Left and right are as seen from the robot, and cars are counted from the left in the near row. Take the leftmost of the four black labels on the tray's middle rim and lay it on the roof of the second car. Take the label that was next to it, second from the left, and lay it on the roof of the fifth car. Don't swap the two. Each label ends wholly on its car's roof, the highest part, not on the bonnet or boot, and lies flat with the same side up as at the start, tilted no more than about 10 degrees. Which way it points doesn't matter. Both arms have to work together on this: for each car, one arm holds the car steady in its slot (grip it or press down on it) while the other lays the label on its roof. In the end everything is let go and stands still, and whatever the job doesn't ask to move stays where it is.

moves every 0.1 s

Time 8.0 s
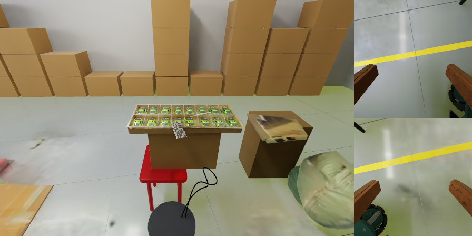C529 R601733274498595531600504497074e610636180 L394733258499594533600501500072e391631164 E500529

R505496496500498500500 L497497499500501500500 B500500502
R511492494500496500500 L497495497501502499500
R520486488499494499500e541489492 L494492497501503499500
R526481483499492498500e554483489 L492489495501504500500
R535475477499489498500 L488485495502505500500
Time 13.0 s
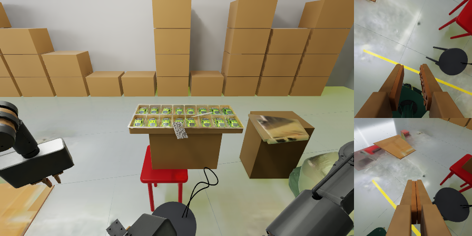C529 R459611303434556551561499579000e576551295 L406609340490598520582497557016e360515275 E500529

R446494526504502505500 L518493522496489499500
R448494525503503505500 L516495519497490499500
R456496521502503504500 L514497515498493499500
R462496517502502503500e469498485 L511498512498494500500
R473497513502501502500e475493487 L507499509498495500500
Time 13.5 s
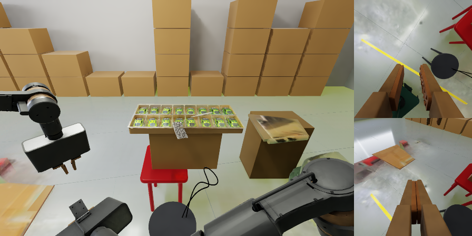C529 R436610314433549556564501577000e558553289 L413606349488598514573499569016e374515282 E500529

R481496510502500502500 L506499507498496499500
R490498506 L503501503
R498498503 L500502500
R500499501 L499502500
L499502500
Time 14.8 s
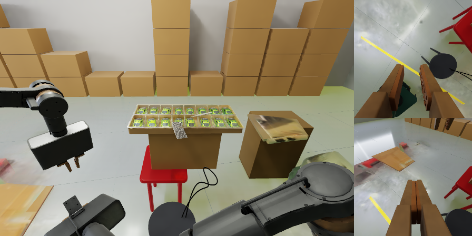C529 R431609316432547556564501576000e554553287 L415605351489599512570500571016e377516284 E500529

B511515488
B511516487
B511516487
B511516487
B511516487
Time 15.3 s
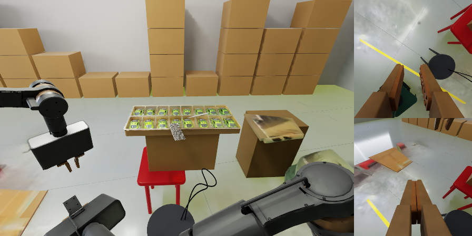C529 R431609316432547556564501576000e554553287 L415605351489599512570500571016e377516284 E500529

B511516487
B511516487
B512516487
B512516486
B512516486
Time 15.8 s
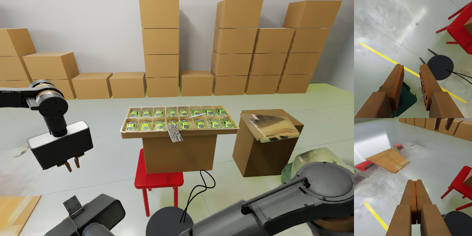C529 R431609316432547556564501576000e554553287 L415605351489599512570500571016e377516284 E500529

B511516486
B511516487
B511516487
B511516487
B512516487
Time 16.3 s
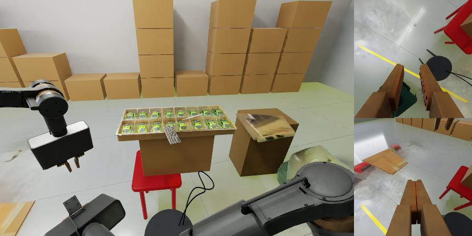C529 R431609316432547556564501576000e554553287 L415605351489599512570500571016e377516284 E500529

B512516487
B512516487
B511516487
B511516487
B511516487
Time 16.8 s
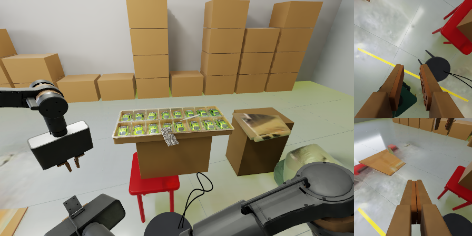C529 R431609316432547556564501576000e554553287 L415605351489599512570500571016e377516284 E500529

B511516486
B511516486
B511516487
B511516487
B511516487
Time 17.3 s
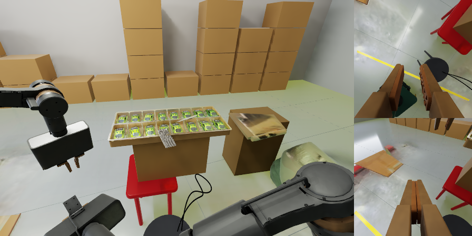C529 R431609316432547556564501576000e554553287 L415605351489599512570500571016e377516284 E500529

B511516487
B512516486
B512516487
B512516487
B511516487
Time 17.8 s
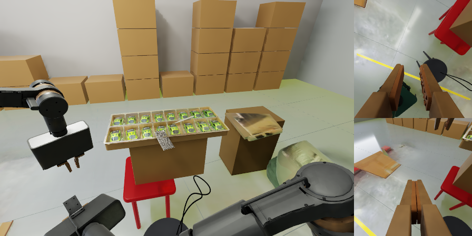C529 R431609316432547556564501576000e554553287 L415605351489599512570500571016e377516284 E500529

B511516487
B511516486
B511516486
B511516487
B511516487
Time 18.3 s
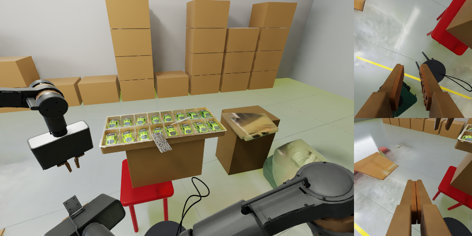C529 R431609316432547556564501576000e554553287 L415605351489599512570500571016e377516284 E500529

B511516487
B511516486
B511516486
B511517487
B511517487
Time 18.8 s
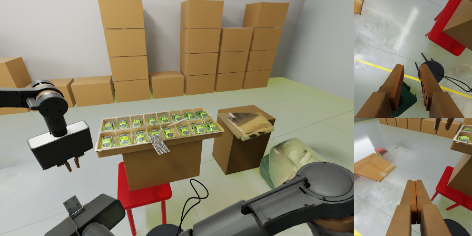C529 R431609316432547556564501576000e554553287 L415605351489599512570500571016e377516284 E500529

B511517487
B511516487
B511516487
B511516487
B511516486
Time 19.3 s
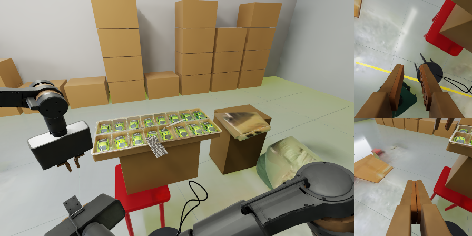C529 R431609316432547556564501576000e554553287 L415605351489599512570500571016e377516284 E500529

B511516486
B511516487
B511516487
B511516487
B511516487
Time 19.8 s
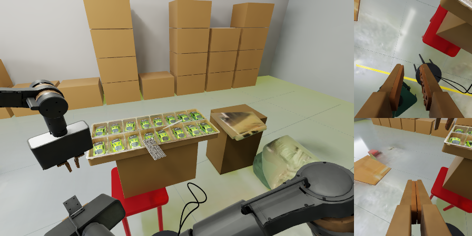C529 R431609316432547556564501576000e554553287 L415605351489599512570500571016e377516284 E500529

B511516487
B511516487
B511516487
B511516486
B511516487
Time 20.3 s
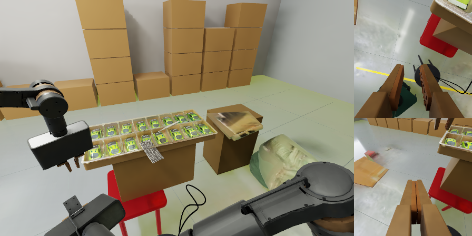C529 R431609316432547556564501576000e554553287 L415605351489599512570500571016e377516284 E500529

B511517487
B511517487
B511517486
B511516486
B511516487
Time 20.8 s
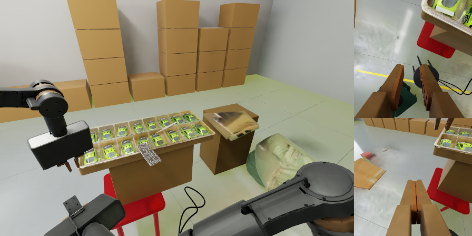C529 R431609316432547556564501576000e554553287 L415605351489599512570500571016e377516284 E500529

B511516487
B511516487
B511516487
B511516487
B511516487
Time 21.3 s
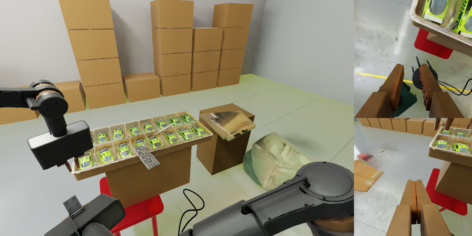C529 R431609316432547556564501576000e554553287 L415605351489599512570500571016e377516284 E500529

B511516486
B511516486
B511516487
B511516487
B511517487
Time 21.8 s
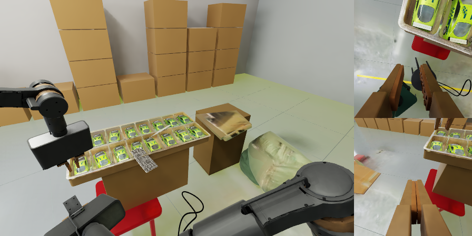C529 R431609316432547556564501576000e554553287 L415605351489599512570500571016e377516284 E500529

B511517487
B511517487
B511516487
B511516486
B510516486
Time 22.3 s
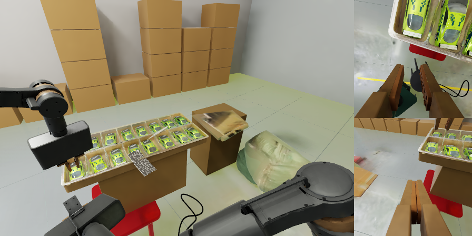C529 R431609316432547556564501576000e554553287 L415605351489599512570500571016e377516284 E500529

B510516486
B510516487
B511516487
B511516487
B511516487
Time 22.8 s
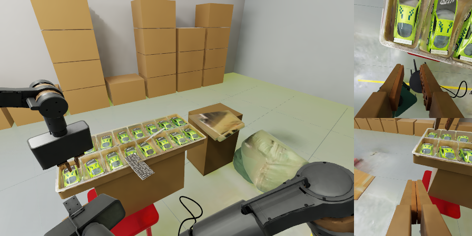C529 R431609316432547556564501576000e554553287 L415605351489599512570500571016e377516284 E500529

B511517487
B511517487
B511517486
B511516486
B511516486
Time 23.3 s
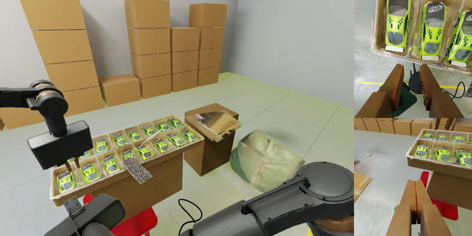C529 R431609316432547556564501576000e554553287 L415605351489599512570500571016e377516284 E500529

B510516487
B510516487
B510516487
B511516487
B511516487
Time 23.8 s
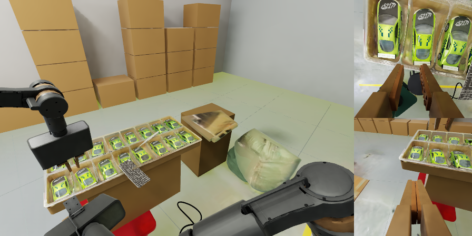C529 R431609316432547556564501576000e554553287 L415605351489599512570500571016e377516284 E500529

B511516487
B511517486
B511517486
B510517487
B510516487
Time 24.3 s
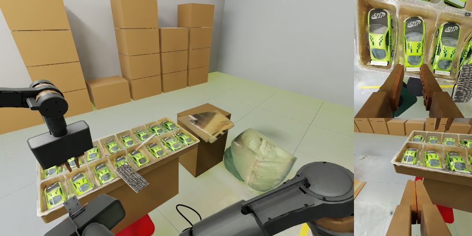C529 R431609316432547556564501576000e554553287 L415605351489599512570500571016e377516284 E500529

B510516487
B511516487
B511516486
B511516487
B511516487
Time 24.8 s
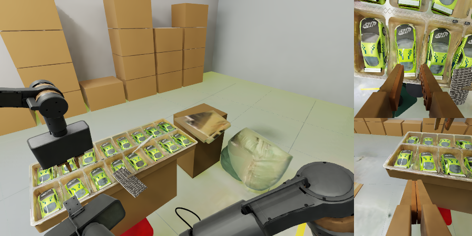C529 R431609316432547556564501576000e554553287 L415605351489599512570500571016e377516284 E500529

B510516487
B510517486
B510517486
B511517487
B511516487
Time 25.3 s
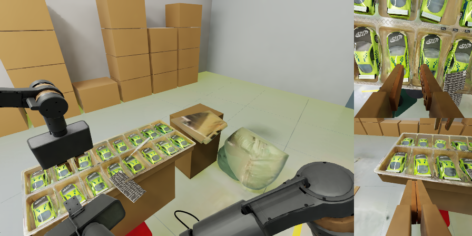C529 R431609316432547556564501576000e554553286 L415605351489599512570500571016e377516284 E500529

B511516487
B510516487
B510516486
B510516486
B511516487
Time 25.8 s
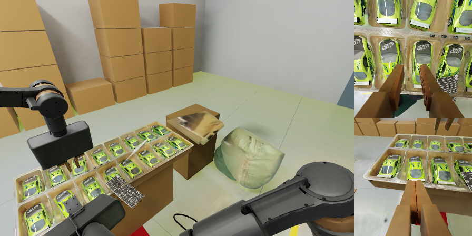C529 R431609316432547556564501576000e554553287 L415605351489599512570500571016e377516284 E500529

B511516487
B511517487
B510517487
B510517486
B510516487
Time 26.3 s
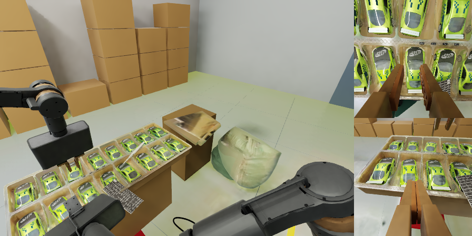C529 R431609316432547556564501576000e554553287 L415605351489599512570500571016e377516284 E500529

B507512490
B505508494
hold
hold
hold
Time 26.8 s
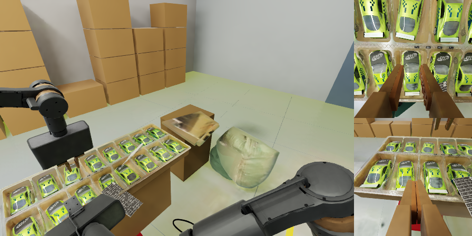C529 R431609316432547556564501576000e553553286 L415605351489599512570500571016e377516284 E500529

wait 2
R495504501 L499508503
R489507502 L498515506
R480511504500501500500 L497524509500501501500
R474515505e472510480 L496532512
R479517502500501500500e477511482 L498530507500501500500
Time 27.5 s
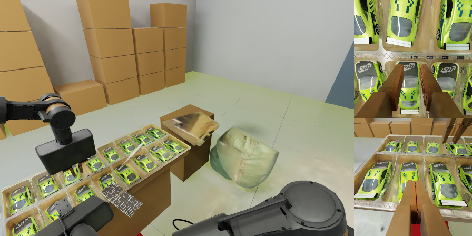C529 R423613318433547557565501576000e546557281 L413615354489599511571500571016e378522287 E500529

R486518502 L499525503
R493515500 L499516502
R499510499 L499510500
R500505500 L500504500
hold
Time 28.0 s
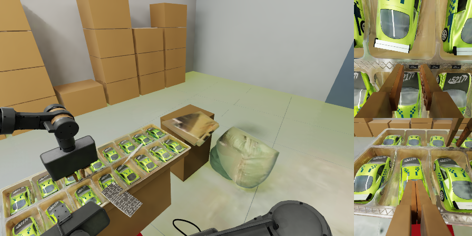C529 R420620319433547558566501575000e542562277 L413623355489599511571500570016e379526288 E500529

hold
hold
L500503502
L499506503
L499506502
L500505501
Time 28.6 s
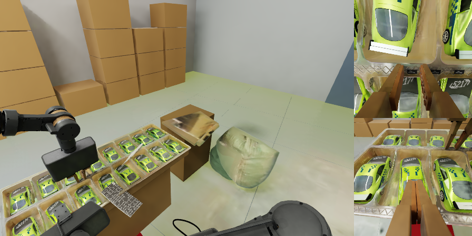C529 R420620319433547558566501575000e542562277 L413625356489599511571500570016e379528289 E500529

L500502500500500500491
L500501500500500500491
hold
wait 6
R497504502 L500497499
R495508505 L500494499
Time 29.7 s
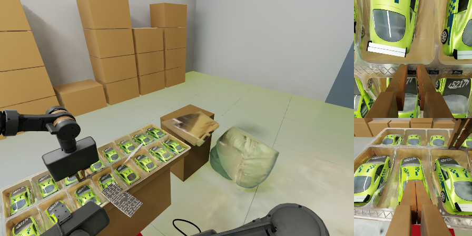C529 R419621319433547558566501575000e542563277 L413625356489599512571499570009e379528289 E500529

R495510505 L493493494
R495510504 L488492489
R497508501 L480495481
R500505500 L473498475500499500500
R500504499 L471499472500498500500
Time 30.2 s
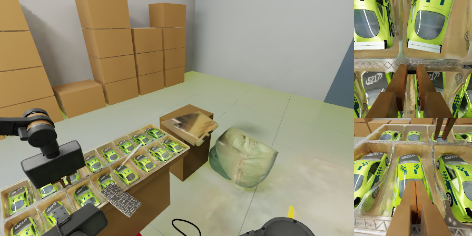C529 R417624320433547558565500576000e539567274 L403622346488599511571500570009e368523283 E500529

R500505498 L470498472500498500500
R500503499 L487499470500498500500
L505499468500497500500
L519499471
R501502500 L529500476
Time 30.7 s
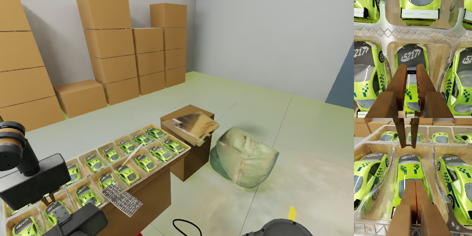C529 R417624321433546558566500575000e539567274 L403622331488599511568501574009e359519277 E500529

L525501482
L519502486500500500500
L511504492
L505505497
L502504499
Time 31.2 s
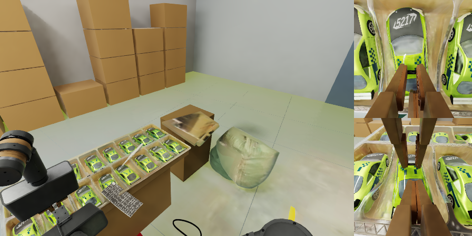C529 R417624321433546558566500575000e539567274 L410624326488599511568500574009e363517279 E500529

hold
hold
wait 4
L498503500
L497506500
L498506500
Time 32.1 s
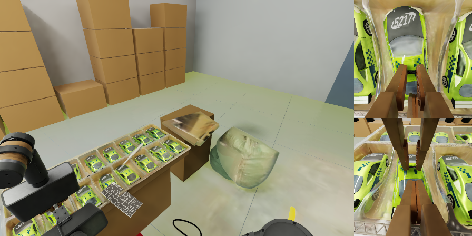C529 R417624321433546558566500575000e539567274 L410625326488599511568500573009e363518279 E500529

L499504500
L500503500
L500503499
hold
hold
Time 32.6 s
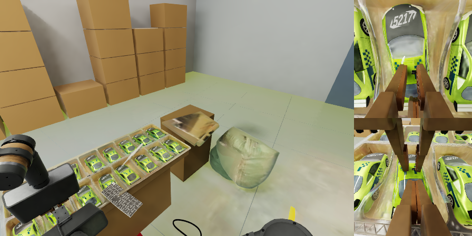C529 R417624321433546558566500575000e539567274 L410626326488599512568500573009e363519279 E500529

L500501500500500500507
L500501500500500500507
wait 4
L500499500
L500497500
L500494500
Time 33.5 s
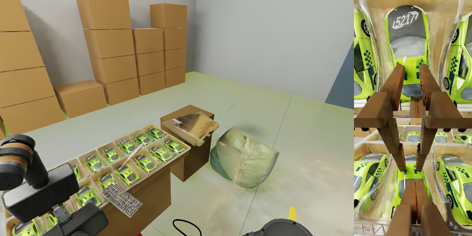C529 R417625321433546559566500575000e539567274 L410625326488599512568500573015e363518279 E500529

L501491500
L501494500
hold
hold
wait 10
R500499500 L500495503
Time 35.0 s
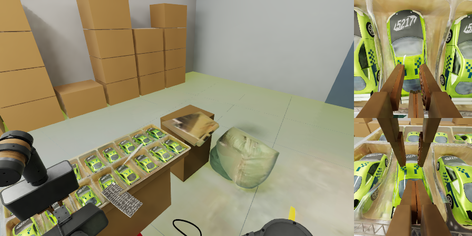C529 R417625321433546558566500575000e539567274 L410623326488599512568500573015e363517279 E500529

R501496500 L501488506
R501493499 L505491521
R500491500 L508496535500501500500
R504484504500501499500 L510500543499502500500
R509479508 L511501549499502499500
